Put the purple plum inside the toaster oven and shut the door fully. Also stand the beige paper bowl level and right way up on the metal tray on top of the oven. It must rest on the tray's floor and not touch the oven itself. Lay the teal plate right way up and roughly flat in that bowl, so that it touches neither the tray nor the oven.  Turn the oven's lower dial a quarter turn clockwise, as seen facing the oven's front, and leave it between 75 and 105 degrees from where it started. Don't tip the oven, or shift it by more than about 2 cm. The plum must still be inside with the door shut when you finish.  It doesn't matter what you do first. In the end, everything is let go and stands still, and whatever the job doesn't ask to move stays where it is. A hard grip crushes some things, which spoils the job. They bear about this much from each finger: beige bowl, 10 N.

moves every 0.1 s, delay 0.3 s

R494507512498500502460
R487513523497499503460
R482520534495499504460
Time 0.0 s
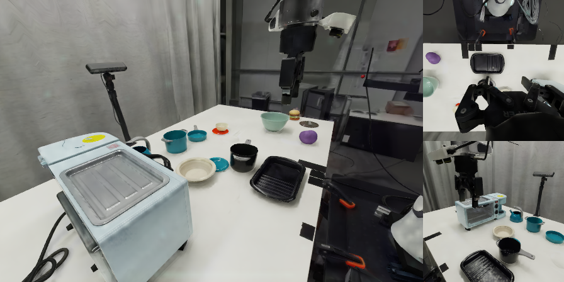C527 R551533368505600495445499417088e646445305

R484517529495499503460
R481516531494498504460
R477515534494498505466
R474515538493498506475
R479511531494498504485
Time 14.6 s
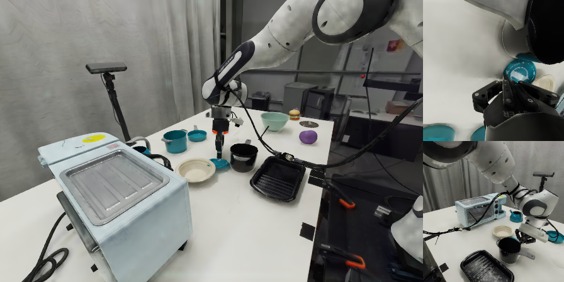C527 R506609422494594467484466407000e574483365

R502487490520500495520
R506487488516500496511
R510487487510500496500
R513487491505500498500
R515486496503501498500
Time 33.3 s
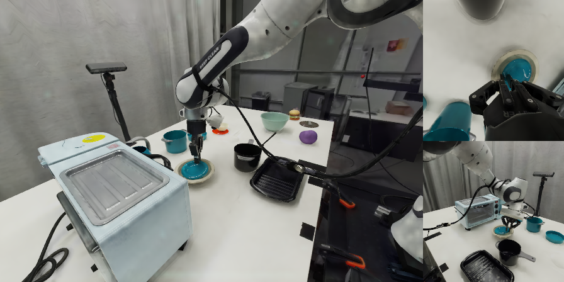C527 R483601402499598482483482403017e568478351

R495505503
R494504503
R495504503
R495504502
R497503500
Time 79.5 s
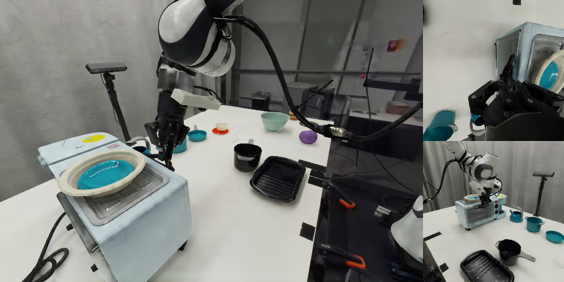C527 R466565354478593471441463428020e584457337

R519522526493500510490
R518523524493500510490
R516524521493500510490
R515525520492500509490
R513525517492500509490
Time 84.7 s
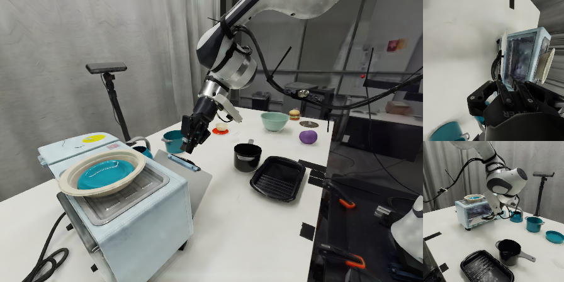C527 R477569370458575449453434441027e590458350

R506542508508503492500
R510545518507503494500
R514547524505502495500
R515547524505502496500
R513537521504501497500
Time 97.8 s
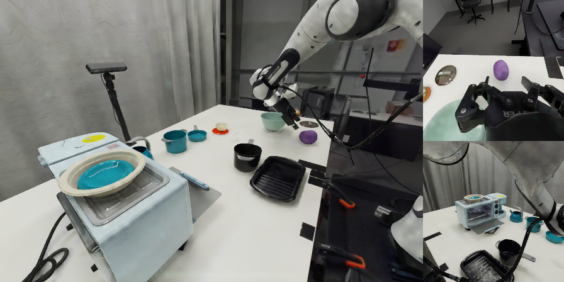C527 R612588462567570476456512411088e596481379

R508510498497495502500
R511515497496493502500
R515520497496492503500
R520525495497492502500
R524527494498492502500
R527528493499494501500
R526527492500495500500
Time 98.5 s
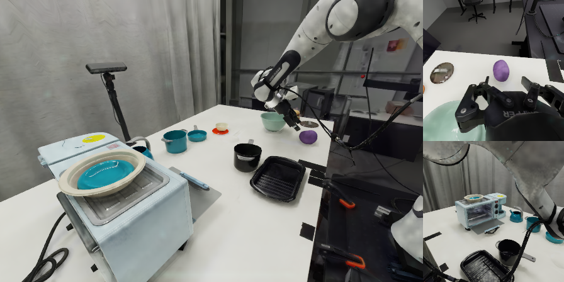C527 R614591461567570475459507409088e596481379

R522521493501496500500
R519518495501497500500
R516514496501497500500
R515512497502497499500
R514511497502497499500
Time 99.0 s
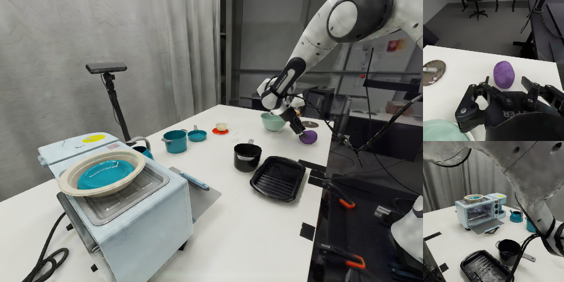C527 R621600459567571476462504408088e598482381

R513510497502497499500
R512509498502497499500
R513509498502498499500
R513509498502498499500
R512508499502498499500
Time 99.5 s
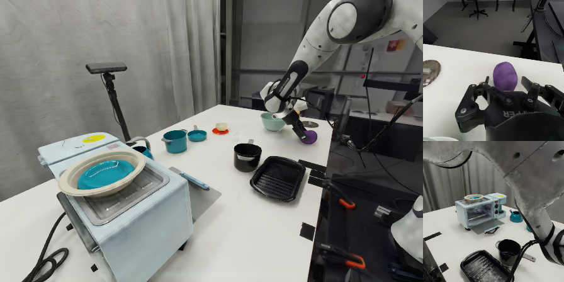C527 R625604458567571476463503407088e599482382

R510506499503498499460
R508504500503497499460
R507502500503497499460
R506502500503498499460
R506501499502498499460
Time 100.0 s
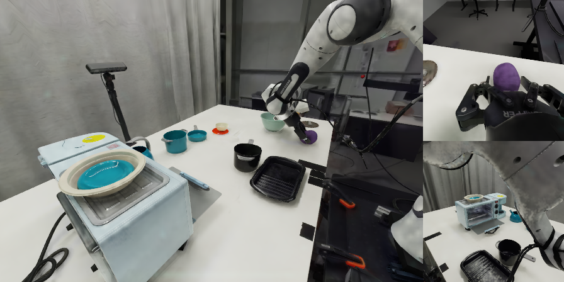C527 R627606457566571475463503407080e600483382

R505501498502499499460
R503500497502499500460
R501499497501499500460
R500499497501500500460
R499499497
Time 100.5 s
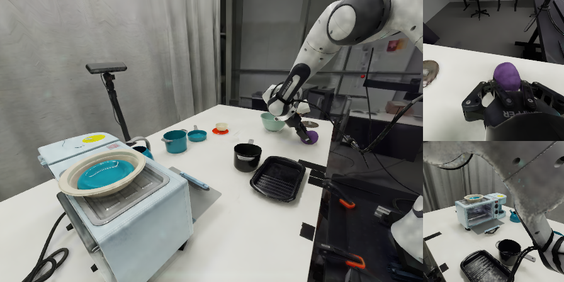C527 R628607458567570477464504407054e600483382

R499499498
hold
hold
hold
hold
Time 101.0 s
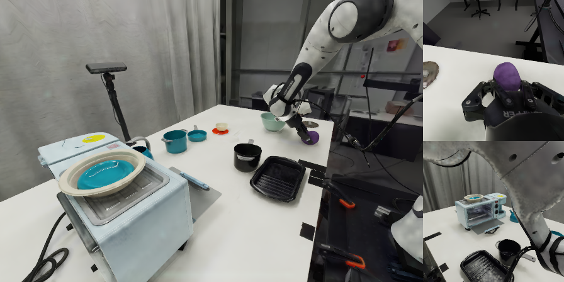C527 R628607457567571479465506407054e600481381

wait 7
R495481500
R491462499
R488445497
R487434494
R487431492
R487432489
R483437484496502501490
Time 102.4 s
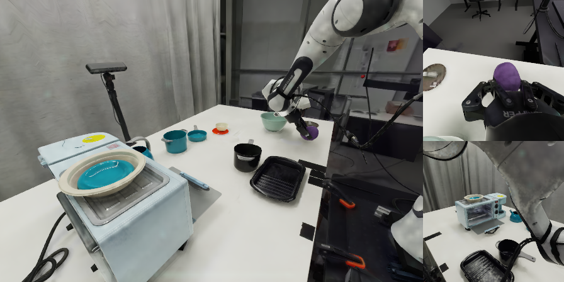C527 R626598458568571480464507407054e600477378

R478441480496504501490
R470455476495508501490
R464467474495511501490
R460476475495513501490
R471486484497510500490
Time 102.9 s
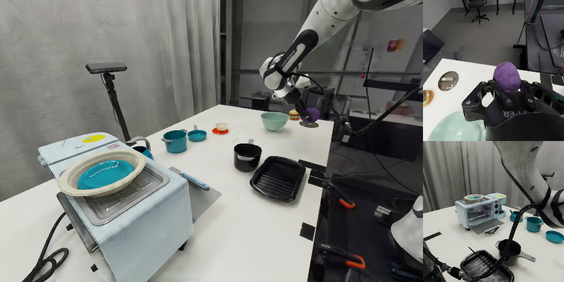C527 R619574455567570478462507408054e601467370

R469493485497511500490
R466498483497514500490
R460500479496517500490
R467501486496513500490
R465503486496513499490
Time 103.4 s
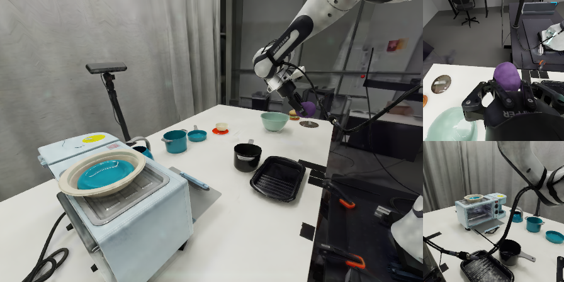C527 R608566446563570467451504413054e599465367

R463503485496515499490
R457504481496517499490
R465503487497513499490
R464503487496513499490
R462502485496515499490
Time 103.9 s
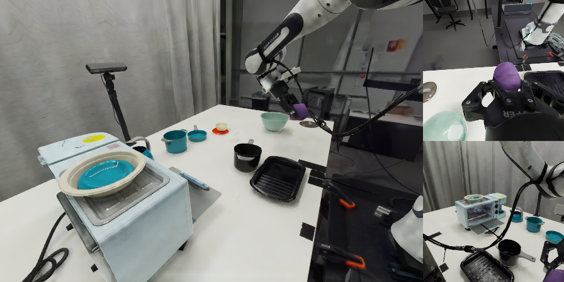C527 R597566438557569456438501422054e596468368

R457502481496517499490
R466502487497513499490
R464502486496513499490
R462502484496515499490
R457502481496517500490
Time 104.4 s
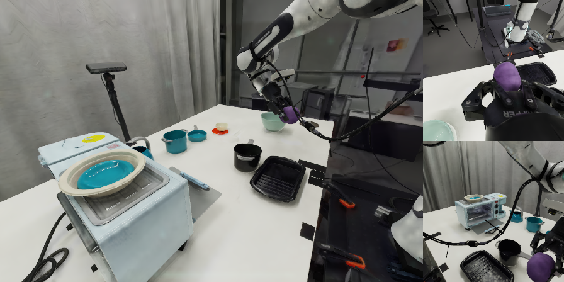C527 R582567429547567443424499435054e593471370

R466502487496513500490
R465501486496513499490
R462501483496514499490
R457502480496516499490
R466501485496513499490
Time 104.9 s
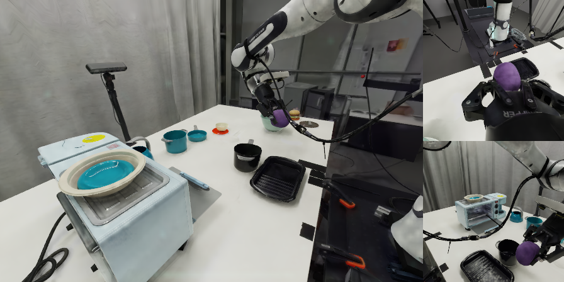C527 R570567421537566434414497449054e592473371

R465501484496513499490
R463501483496514499490
R458501479495516499490
R468501483496512499490
R467502482496513499490
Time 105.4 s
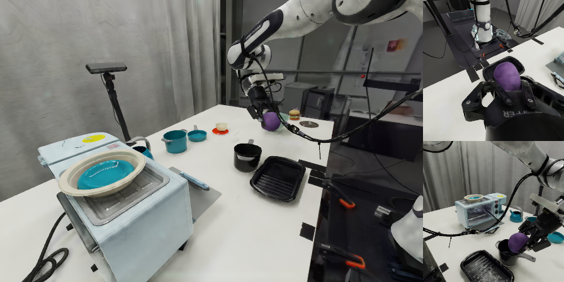C527 R557568414525564427407496465054e590474371

R465503480496514499490
R459504477496517499490
R468505482497513500490
R468504480497514500490
R465503478497515500490
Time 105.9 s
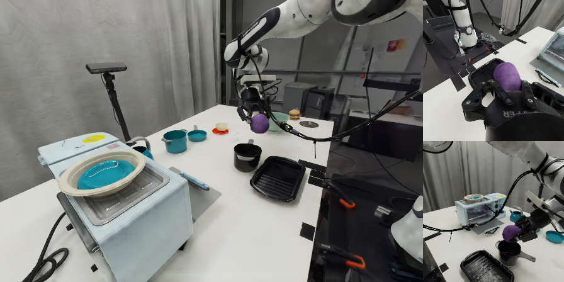C527 R543567407512560421402495481054e589475370

R460501475497517500490
R469499479498513499490
R469498478498514499490
R466498477498515499490
R461498474498518500490
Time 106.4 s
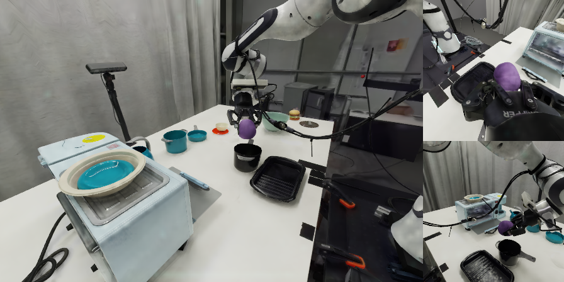C527 R530569399499557418400495498054e588474369

R471498479498514500490
R471498478498514499490
R468498477497515499490
R462499475497518499490
R471499479498514499490
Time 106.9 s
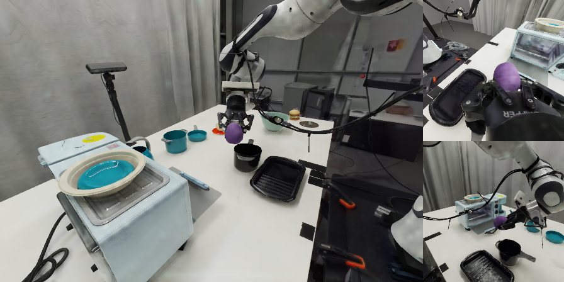C527 R517569392485555418401495515054e587471365

R471499478498514499490
R468498477497515499490
R462498475497517500490
R471498480497514499490
R471499479498514499490
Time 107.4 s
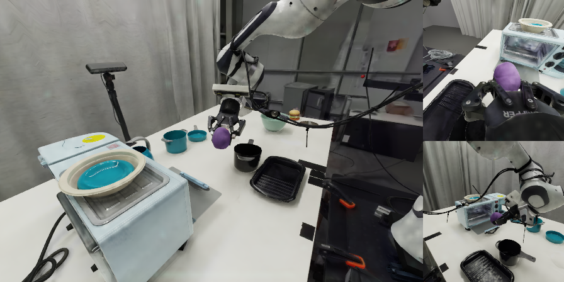C527 R505570384472553420405496531054e587468361

R469498479497516499490
R464498477497518499490
R472498481498514499490
R473502479498512499490
R471506478497512499490
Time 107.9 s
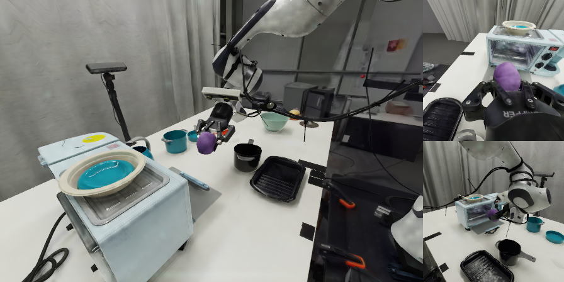C527 R491570376458551425412498547054e586465357

R469508477497512500490
R470515475497509500490
R473519477497507500490
R476521481498505500490
R483517490498504500490
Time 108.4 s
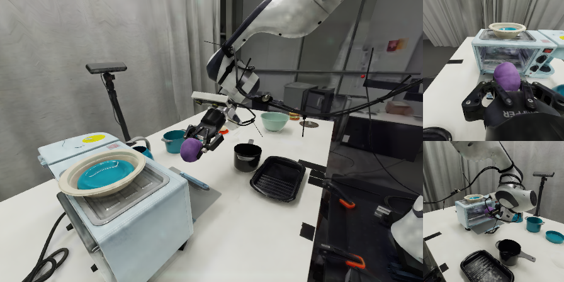C527 R479572367448548430420499559054e584464353

R485517493498503500490
R486515495
R486514496
R485513496499501502490
R485512497
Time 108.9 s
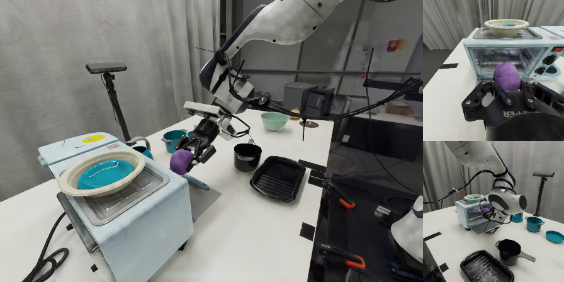C527 R473577360445548431422501563054e581466351

R485511498
R484511500
R484510500
R485510500
R486508501
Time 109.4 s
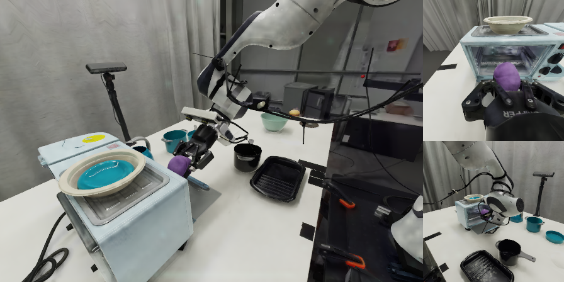C527 R472580357445547431422502563054e579467352

R488507503
R489505504
R490504505
R490504505
R491504504
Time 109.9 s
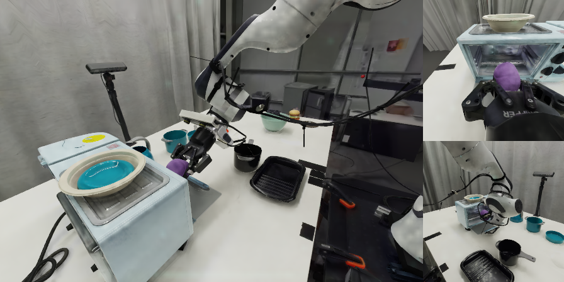C527 R470582355445547431422502563054e578469352

R494504502
R497502501
hold
hold
R501498500
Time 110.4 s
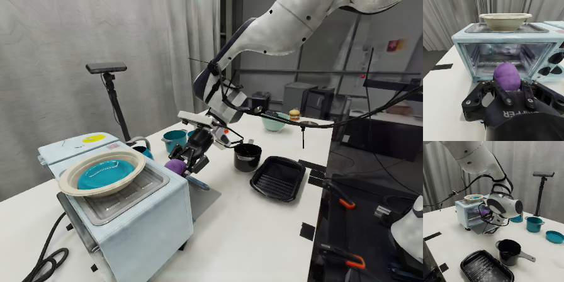C527 R468583356444546431423501564054e576470353

R501498500
R502498500
R502498500
R502498500
R502498500
R502498500
R502498500
R502498500
R502499500
R502499499
R502499499
R501499499
R502499499
R502500499
R502500499
R502500499
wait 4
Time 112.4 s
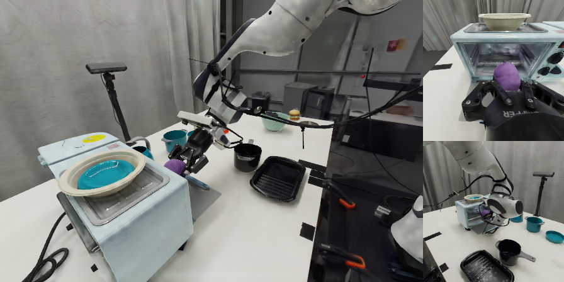C527 R467583357443546431423500564054e576471353

hold
R491502489
R483504479
R475507470
R470510466
R467513465
R466515466
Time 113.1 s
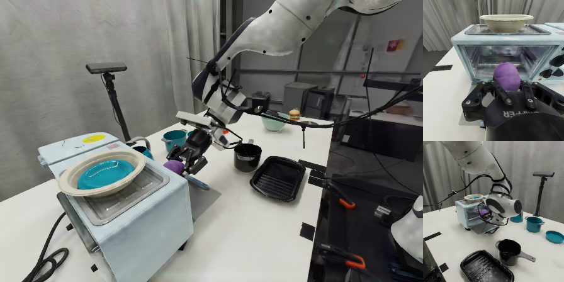C527 R466582354444545431422500563054e576470352

R464516469
R464515474
R468514481
R471516486
R474518490
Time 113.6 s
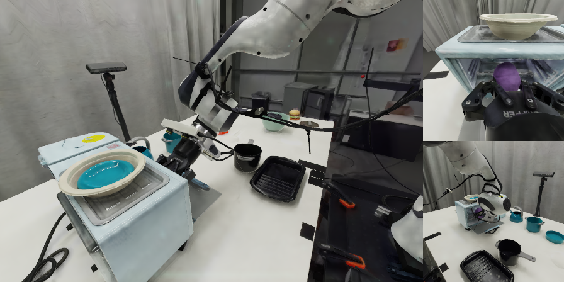C527 R458584339444546431422500563054e572472348

R477518493
R480520496
R482520498
R483519500
R484519500
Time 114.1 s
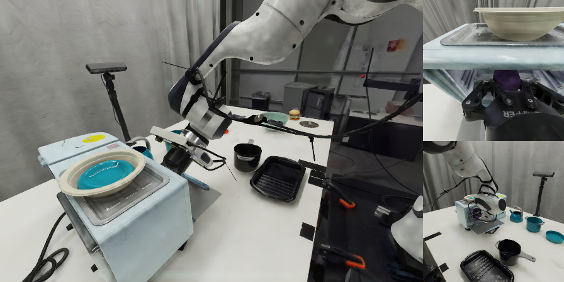C527 R453587333445546431422500563054e569475347

R485519500
R485519500
R486518500
R486515500
R487512500
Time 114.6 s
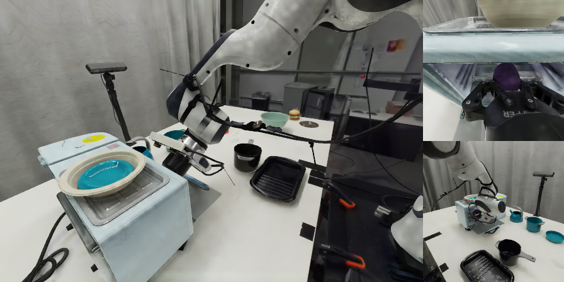C527 R452590333445546431422502563054e567477347

R487510500
R487509501
R489509500
R493508501
R496505502
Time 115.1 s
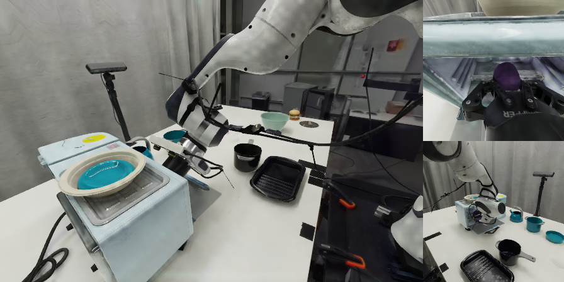C527 R450592332444546431423502563054e566479348

R499503502
R501502502
R503501500
R503501500
R503501499
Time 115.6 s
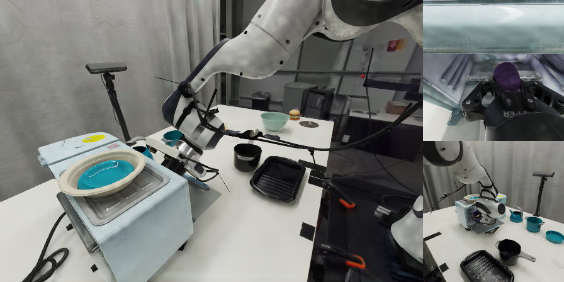C527 R447594333443546431423500564054e564481348

R503501499
R503501499
R503501499
R503501499
R503501499
R503501499500500500526
R503501499500500500526
R503501498500500500526
R501499499500500500519
R499495500500500501510
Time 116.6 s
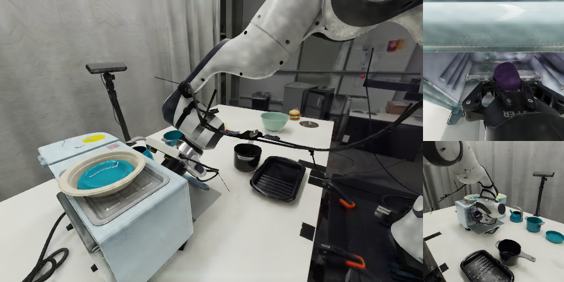C527 R448594333443546432423500564057e564482347

R497493501
R497493501
R497493501
R498494501
R498495500
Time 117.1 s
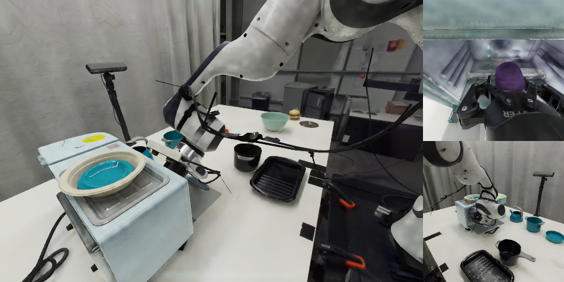C527 R449596332444546431423500563080e564482348

R499497500
hold
hold
R508494508
R515487517
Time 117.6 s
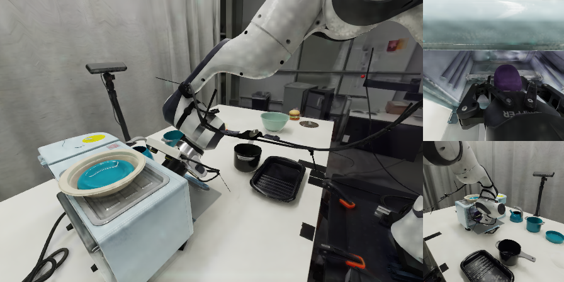C527 R448594333443546432423499564080e564481347

R523481525
R530477530
R535476531
R537477529
R538478527500498498500
R538479525500497497500
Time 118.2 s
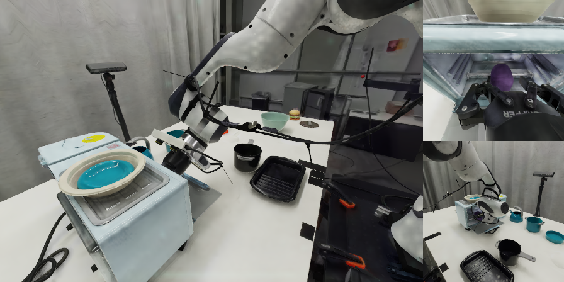C527 R451590340441545432424499565080e567478349

R543482524501497496500
R547486524502498495500
R552492521504498493500
R556498518505498492500
R549500511504498493500
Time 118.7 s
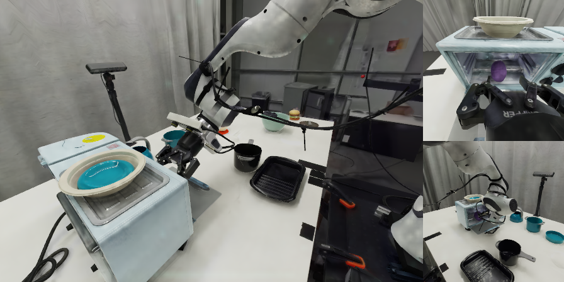C527 R461582352441545433424498565080e574471351

R549502509504498493500
R547503508505498493500
R545504509505498493500
R535502507504499495500
R531502506504499495500
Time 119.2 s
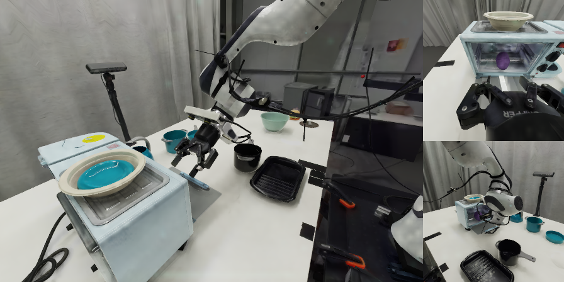C527 R475581359444552435424499565080e581465350

R528503506504499496500
R527504506504498496500
R525504506504498496500
R523503506504498496500
R521503505504499497500
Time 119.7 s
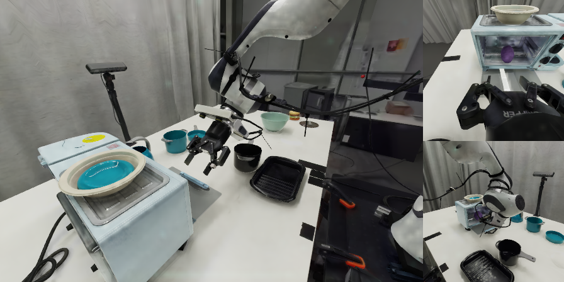C527 R484581361446556437424500565080e585461348

R520503505504499497500
R520503505504499497500
R519503505504498497500
R516502504504498497500
R513502503503498498500
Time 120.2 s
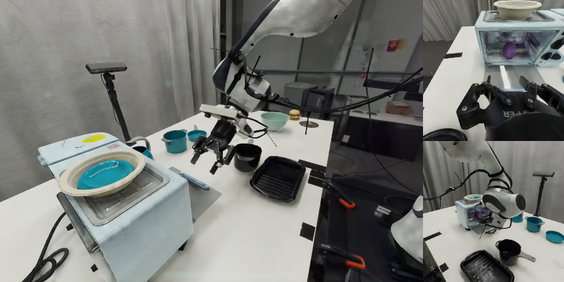C527 R489582363448558438424500565080e587459348

R511502503503498498500
R510502503502499498500
R510502503502499498500
R510502503502499498500
R508501502
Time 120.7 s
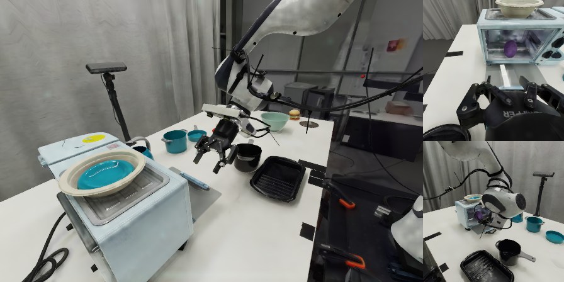C527 R491582363448560439424500564080e588458347

R505500501
R502500500
hold
hold
hold
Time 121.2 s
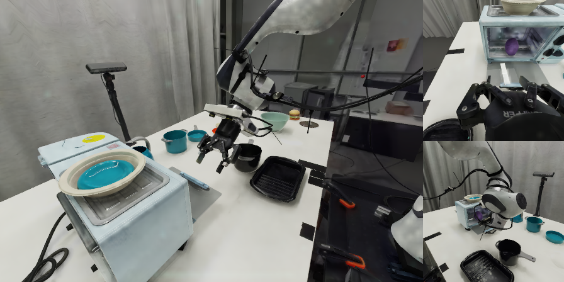C527 R493583364450561439423500564080e589458347

hold
hold
hold
hold
hold
R491503512500500500460
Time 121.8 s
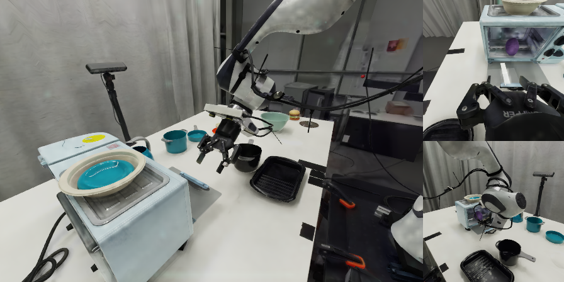C527 R494583364450562439423500564080e589458347

R482507524501500500460
R473509535501500499460
R474510530500499500460
R471514532500499500460
R470516534499499500460
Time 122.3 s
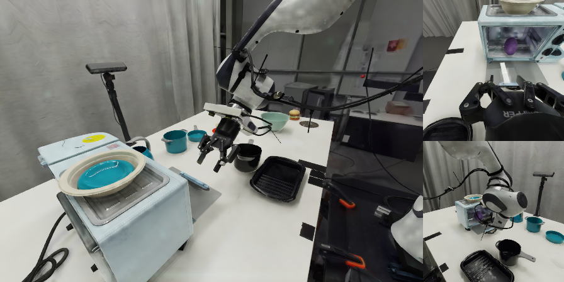C527 R492582367450562440423500564062e588459348

R466517539499498499462
R473514531499498499471
R472515532498498500480
R470516533498498500490
R467516537
